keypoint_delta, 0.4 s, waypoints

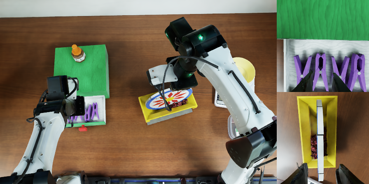R 104 685 285, -17 99 -2, -26 -3 97, 30. L -245 820 259, -4 93 37, 100 1 8, 24. Camera 906, -1 94 35, 100 1 0

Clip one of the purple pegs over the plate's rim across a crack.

R500500501501500493498500502 L495524499499501495508502497
